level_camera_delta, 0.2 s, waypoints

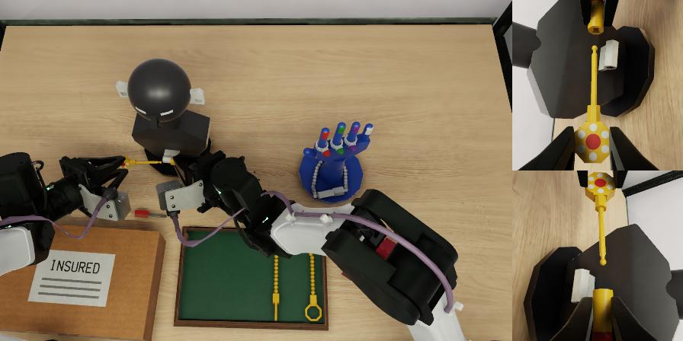R -133 787 359, -72 33 61, -1 -88 47, 13. L -244 783 349, 65 38 66, 3 85 -53, 25. Camera 871, 1 92 40, 100 -1 0

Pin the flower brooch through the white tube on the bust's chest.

R500495501501501501487 L500497503502500501488
